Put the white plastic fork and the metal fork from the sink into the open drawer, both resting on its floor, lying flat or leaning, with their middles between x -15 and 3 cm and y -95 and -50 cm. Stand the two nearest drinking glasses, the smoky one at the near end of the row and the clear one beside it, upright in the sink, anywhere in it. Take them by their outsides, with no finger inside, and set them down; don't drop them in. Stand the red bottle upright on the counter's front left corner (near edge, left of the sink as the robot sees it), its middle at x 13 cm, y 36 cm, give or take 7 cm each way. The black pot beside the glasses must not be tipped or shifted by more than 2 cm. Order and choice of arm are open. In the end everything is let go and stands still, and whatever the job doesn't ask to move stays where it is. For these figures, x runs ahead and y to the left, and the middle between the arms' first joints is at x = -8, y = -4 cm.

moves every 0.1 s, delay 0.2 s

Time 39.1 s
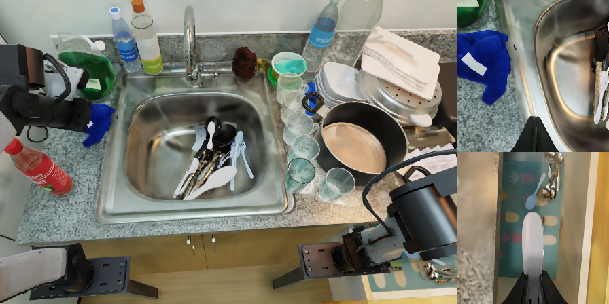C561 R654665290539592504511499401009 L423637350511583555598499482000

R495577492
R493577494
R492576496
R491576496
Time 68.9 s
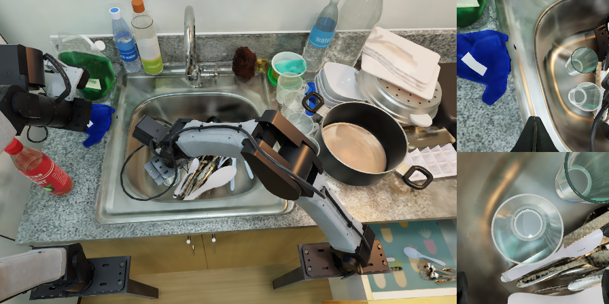C561 R466687342479594525574499568096 L423637350511583555598499482000

R533461497
R523469498
R517475499
R509482502
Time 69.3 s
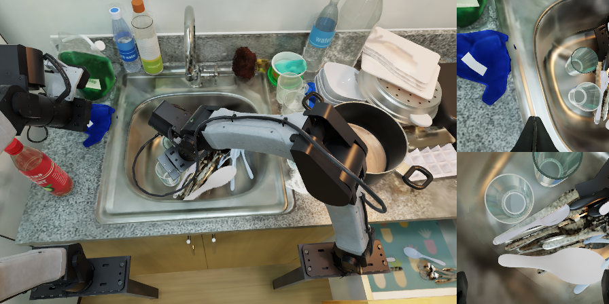C561 R478671339478594526574499567096 L423637350511583555598499482000

R506487503
R503490504
R503490504
R503490504
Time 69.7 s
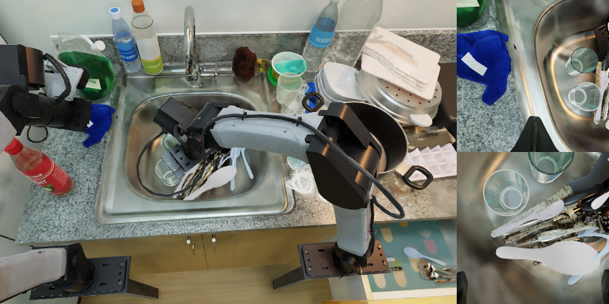C561 R480669338477594526574499568096 L423637350511583555598499482000

R503490504
R502491503
R500493501
R500497500
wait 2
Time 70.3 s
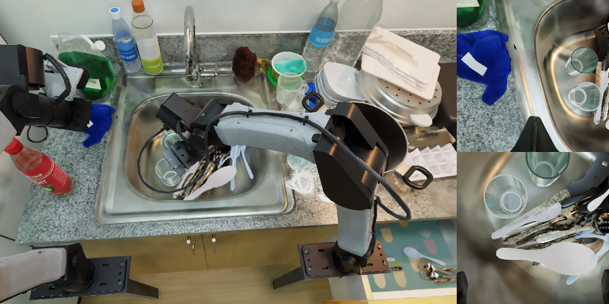C561 R481666339476593527574500567096 L423637350511583555598499482000

hold
hold
hold
hold
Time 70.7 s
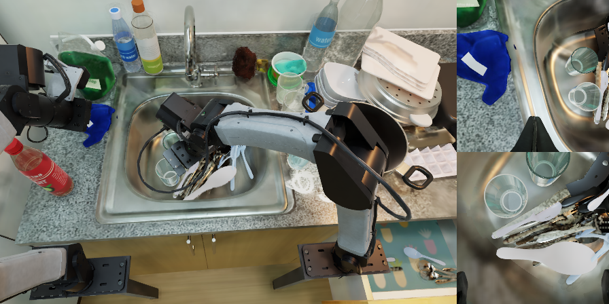C561 R481666339476593527574500567096 L423637350511583555598499482000

hold
hold
hold
hold
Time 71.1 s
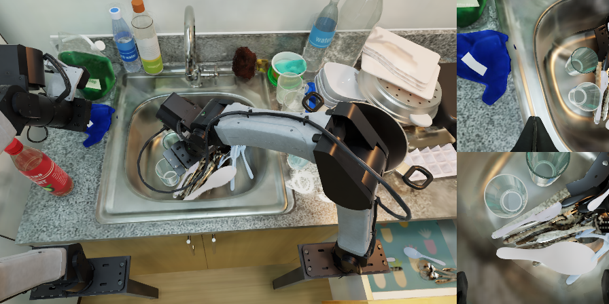C561 R481666339476593527574500567096 L423637350511583555598499482000

hold
hold
hold
hold
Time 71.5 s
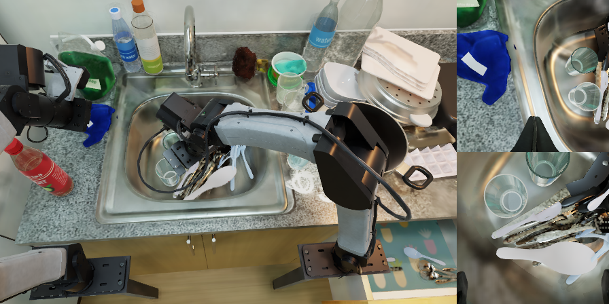C561 R481666339476593527574500567096 L423637350511583555598499482000

done
